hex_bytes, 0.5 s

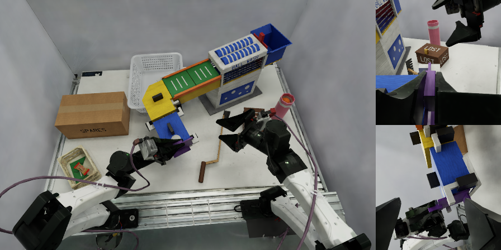R 115 680 385, -67 26 69, 19 96 -19, 83. L -35 689 337, 89 -27 38, 42 11 -90, 12. Camera 932, -1 86 51, 100 1 0

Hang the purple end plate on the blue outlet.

8008008008008008000018027FD7FC8048087F5FFF
